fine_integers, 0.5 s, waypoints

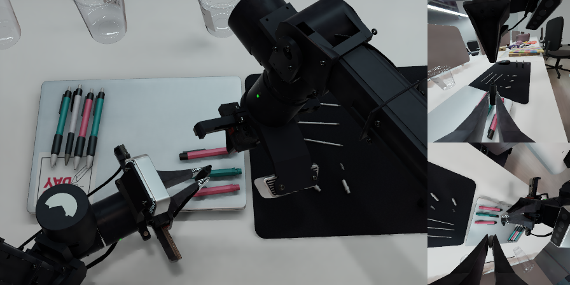R 329 -12 162, -6 37 -93, -37 86 36, 9. L 308 39 106, 47 -88 -6, -88 -46 -13, 12. Camera -3 4 849, 44 1 -90, -1 -100 -2
32901,-1238,16243,-5929,30131,5962,927,30835,3923,10596,15779,-10971,16099,1164

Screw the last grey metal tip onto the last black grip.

31662,1008,15792,-8033,29323,6278,0,30839,3928,10616,15786,-10964,16119,0
